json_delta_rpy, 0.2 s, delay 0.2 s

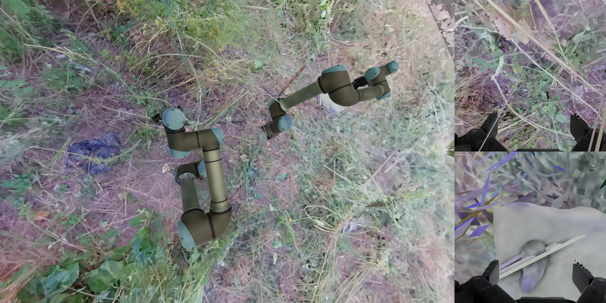R -8 -1007 278, 0 1 -100, -41 91 1, 88. L 373 412 411, 44 2 -90, -1 100 2, 87. Camera 64 443 1243, -3 -26 -97, -48 -84 24

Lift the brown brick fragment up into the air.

{"right": {"position": {"x": 0.0, "y": 0.1, "z": -1.4}}, "left": {"position": {"x": 2.4, "y": -0.2, "z": -0.3}, "rotation": {"roll": 0.0, "pitch": 0.2, "yaw": -0.2}}}
